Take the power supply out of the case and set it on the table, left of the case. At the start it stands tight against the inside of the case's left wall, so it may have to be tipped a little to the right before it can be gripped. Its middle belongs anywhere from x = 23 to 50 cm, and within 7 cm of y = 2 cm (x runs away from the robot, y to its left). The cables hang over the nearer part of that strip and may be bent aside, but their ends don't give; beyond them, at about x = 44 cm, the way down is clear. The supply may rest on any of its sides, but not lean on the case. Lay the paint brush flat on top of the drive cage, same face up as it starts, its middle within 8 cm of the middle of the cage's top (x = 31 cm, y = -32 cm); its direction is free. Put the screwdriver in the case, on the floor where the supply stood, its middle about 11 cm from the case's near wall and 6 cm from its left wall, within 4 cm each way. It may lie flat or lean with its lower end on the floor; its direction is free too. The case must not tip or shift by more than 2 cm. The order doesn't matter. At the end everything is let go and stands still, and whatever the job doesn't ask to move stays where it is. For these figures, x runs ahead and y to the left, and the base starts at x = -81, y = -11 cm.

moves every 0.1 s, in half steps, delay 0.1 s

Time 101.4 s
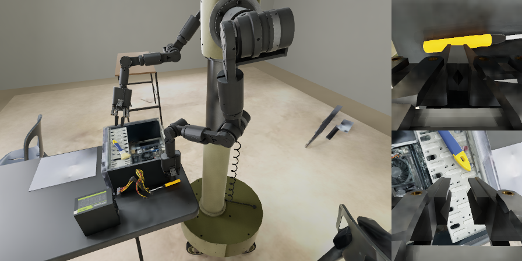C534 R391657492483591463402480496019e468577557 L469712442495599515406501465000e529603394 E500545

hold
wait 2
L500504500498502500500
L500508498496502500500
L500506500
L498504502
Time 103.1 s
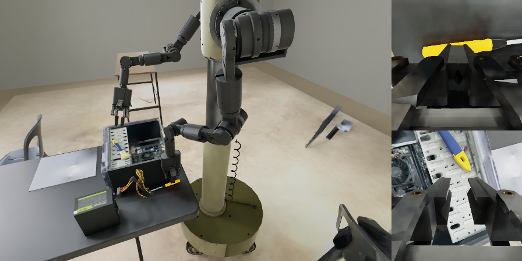C534 R391657492483591463402480495019e468577557 L469714440497600509406500466000e527603396 E500545

L507502488
L505500488
L507500486496500500500
L507502488
L504494494
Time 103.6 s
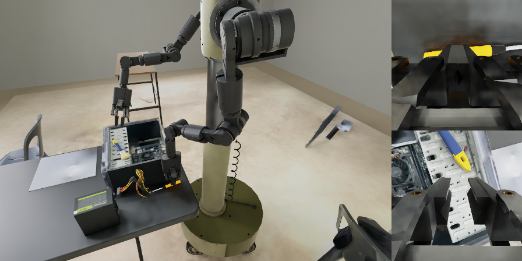C534 R391657492483591463402480495019e468577557 L470714437497600506406500466000e528603395 E500545

L502486498
L500490502
L498496506
L498498506
L496498506
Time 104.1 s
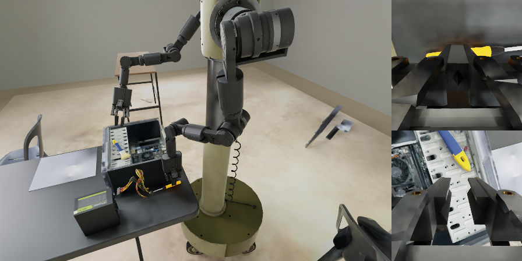C534 R391657492483591463402480495019e468577557 L471713436498600505406500466000e529603395 E500545

L496498506
L496498506
L496498508
L496498508
L496498506
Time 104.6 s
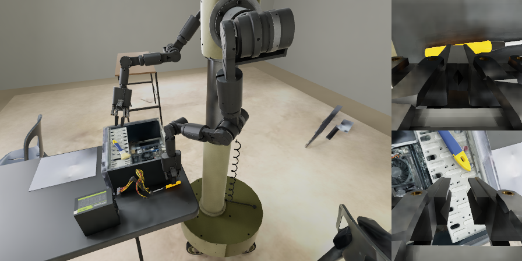C534 R391657492483591463402480495019e468577557 L471713438498600505406500466000e527603396 E500545

L496498506
L498500504
hold
hold
hold
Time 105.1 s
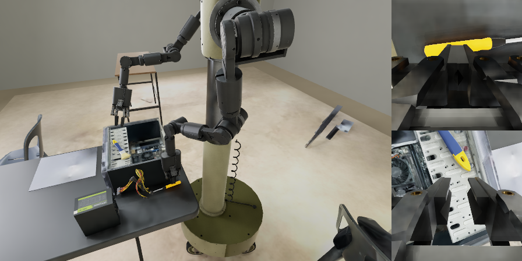C534 R391657492483591463402480495019e468577557 L470713438498600505406500466000e526602397 E500545

L496502502500498498500
L494504504
L496504502
L500504500
L500504500
L500504500
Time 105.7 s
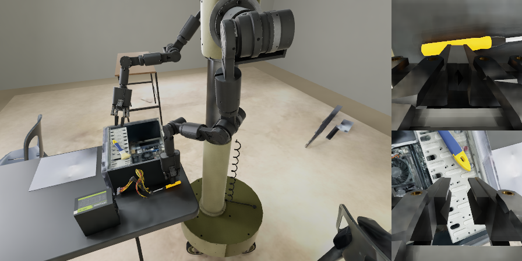C534 R391657492483591463402480495019e468577557 L469714438499600505406501466000e525602397 E500545

hold
L500502500
L502502496
L504502492
L507500488
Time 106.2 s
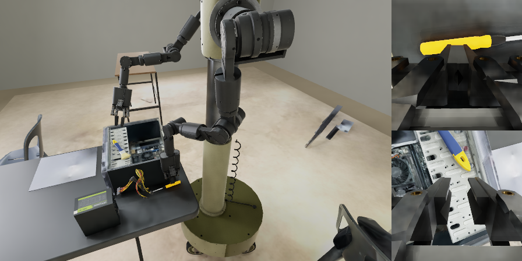C534 R391657492483591463402480495019e468577557 L469714439498600505406500465000e525602397 E500545

L509500484
L509502482
L509502482
L509500482
L511500482
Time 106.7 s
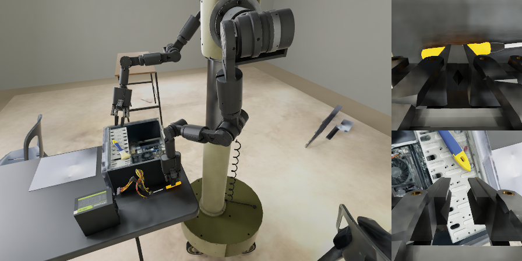C534 R391657492483591463402480495019e468577557 L471714435498600505406500465000e528603394 E500545

L506494490
L502486496
L502480496502514500500
L504476492506530502500
L506476490506536502500
